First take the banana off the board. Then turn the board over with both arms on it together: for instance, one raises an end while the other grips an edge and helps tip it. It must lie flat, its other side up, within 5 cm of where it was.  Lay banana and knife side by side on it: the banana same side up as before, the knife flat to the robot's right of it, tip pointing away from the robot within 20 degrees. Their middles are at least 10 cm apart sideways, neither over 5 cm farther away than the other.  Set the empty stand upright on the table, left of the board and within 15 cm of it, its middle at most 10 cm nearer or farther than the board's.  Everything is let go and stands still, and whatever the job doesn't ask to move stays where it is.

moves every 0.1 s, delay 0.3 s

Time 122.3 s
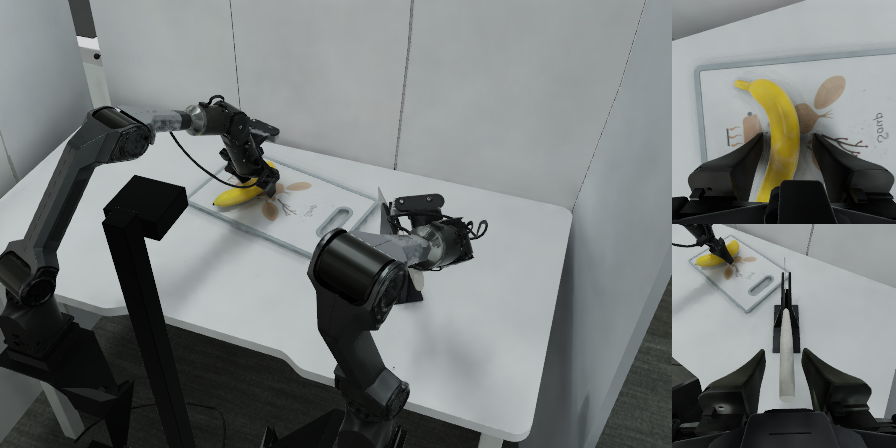C542 R531722472484576563598503521045 L458750557518595525579501439063

R499508500499500499460 L480458492501505499500
R499506499499500499460 L476457490501506498500
R498504499499500499469 L470463487500506499500
R498504499499500500482 L467467484500506499500
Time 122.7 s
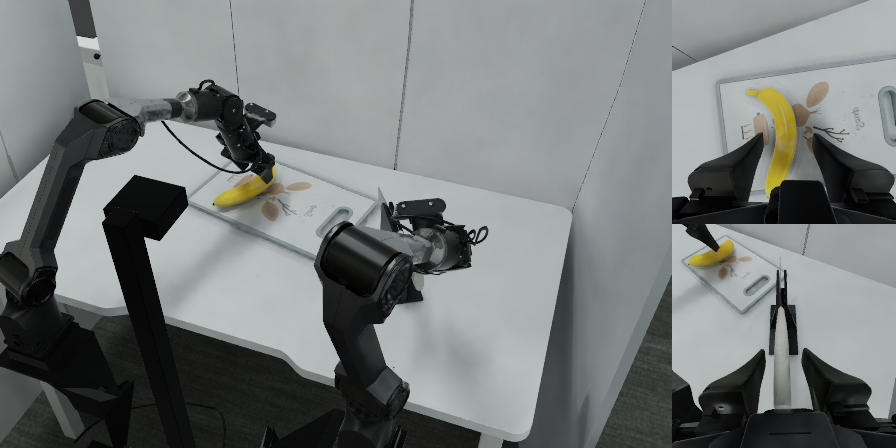C542 R532724473486576564598502519038 L457740557520594526577501436063

R498504499499500500482 L475479488499504499500
R498504498499500500482 L486488492
R499504498 L494495496
R499491499 L496498497
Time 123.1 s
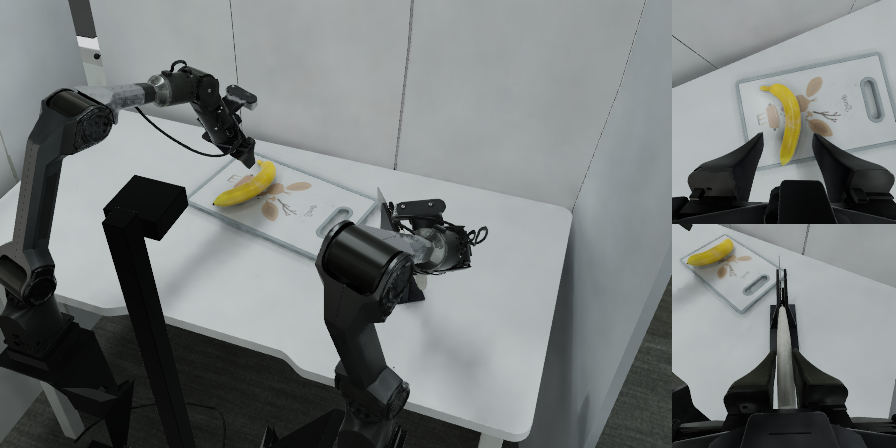C542 R532724473486576564598502519018 L449728553524593527572501431063

R499478499 L497497497
R498464501 L497497497
R499452504 L497498497
R499458505 L498498498
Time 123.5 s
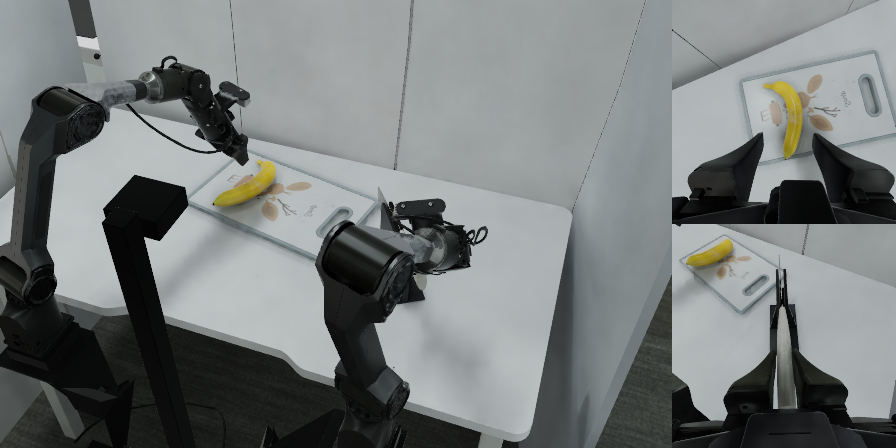C542 R532724473486576563598502519018 L447726553525593526572501430063

R498461505 L498499499
R498461506
R487467514503501499490
R475476520504502499490
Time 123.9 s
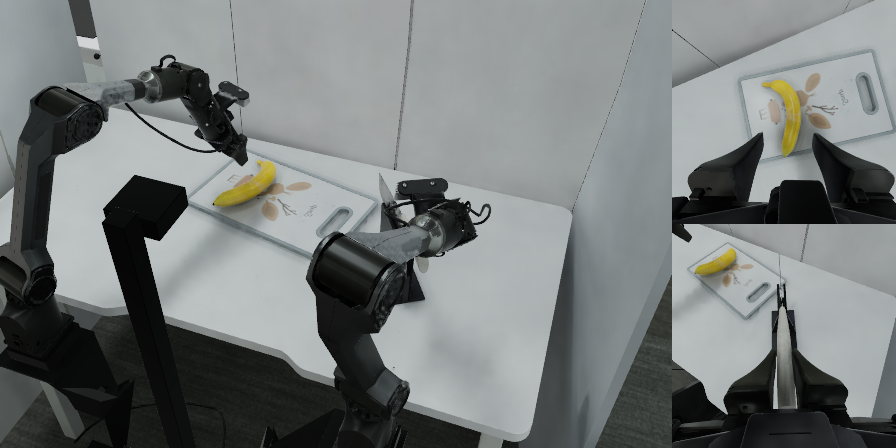C542 R532713474486577562598503519018 L446726552525593525571500430063

R468484525505503499490
R470487529506505500490
R472489532507507501490
R473491534507507502490
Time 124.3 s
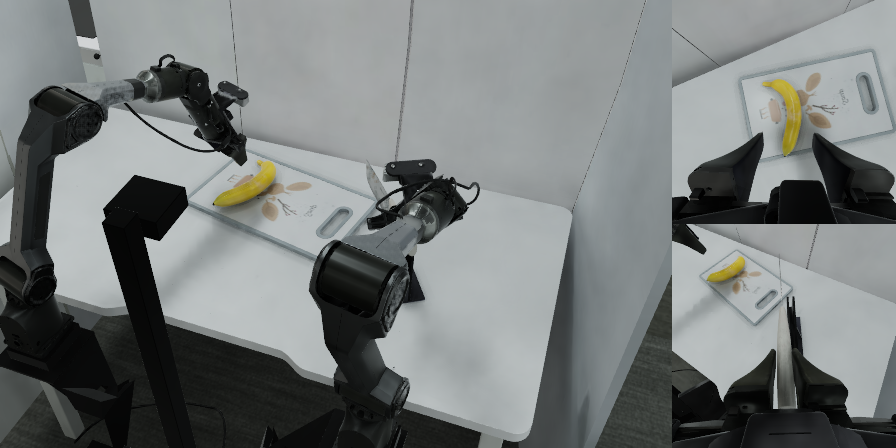C542 R525708478484578561598504520018 L446726552525594525571500430063

R475494536508508503490
R476496537508509505490
R476496538509510506490
R476498539509510508490
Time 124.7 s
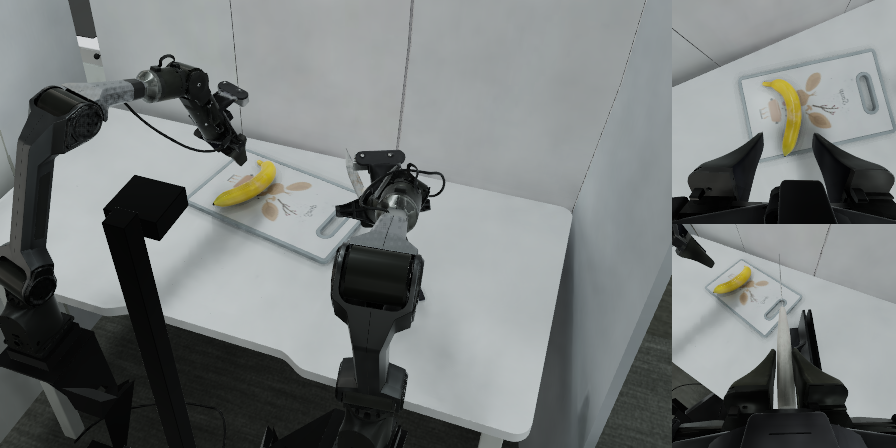C542 R513709487486576563599506515018 L446726552525594525571500430063

R477499540509510509490
R478500540510510509490
R479502540510511511490
R479504540510511512490
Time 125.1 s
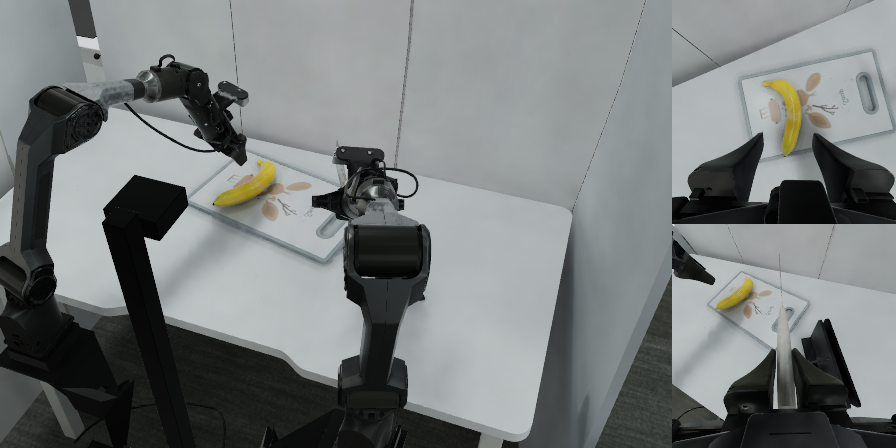C542 R505714496486574566599513506018 L446726552525594525571500430063

R480502537509509512490
R480504536509509514490
R480506536509509516490
R484503531509508515490
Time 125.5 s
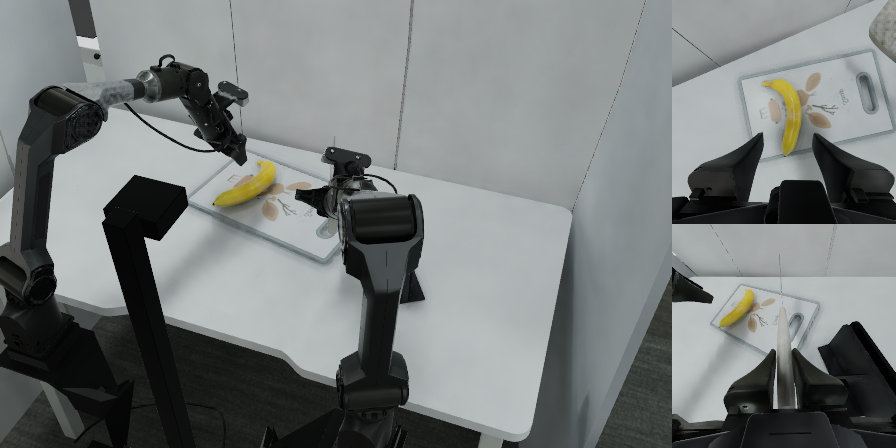C542 R497721505486570570597524495018 L446726552525594525571500430063

R483505530508507517490
R481508530507506519490
R485501525507504515490
R485503523506504516490
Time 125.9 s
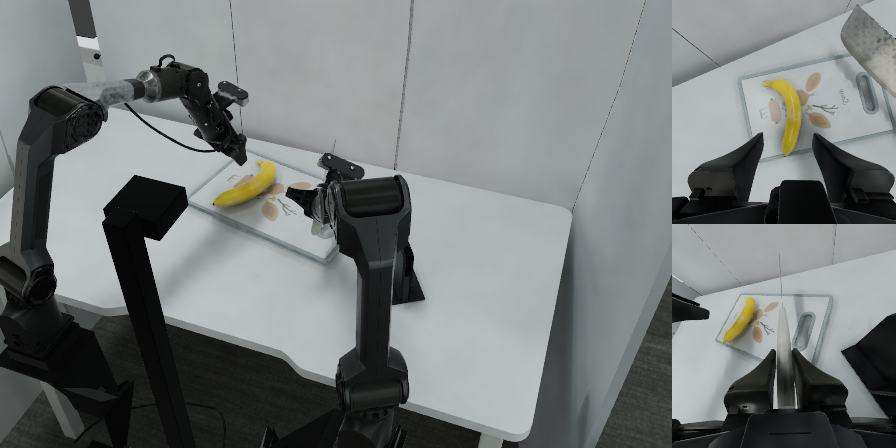C542 R491729513484566573591538486018 L446726552525594525571500430063

R485503522506504517490
R487500520506503515490
R488500517505503515490
R490498516505502513490
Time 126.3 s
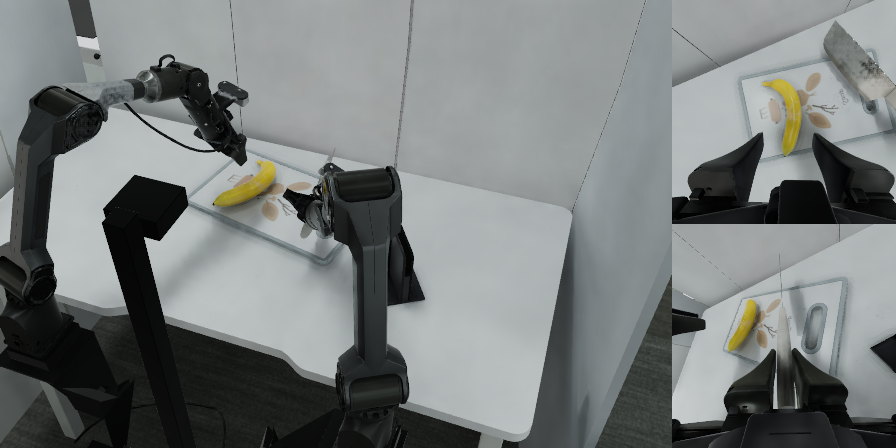C542 R487737518479563575582553479018 L446726552525594525571500430063

R491497516505502513490
R492495515505502511490
R495494512504501508490
R498496509503501505490
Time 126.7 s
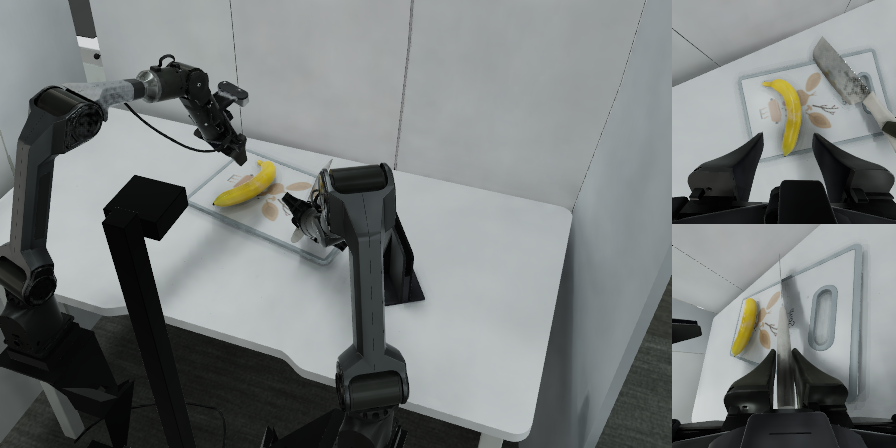C542 R483743520473560575572564475018 L446726552525594525571500430063

R500498507503500503490
R502500507
R503502506
R503504505
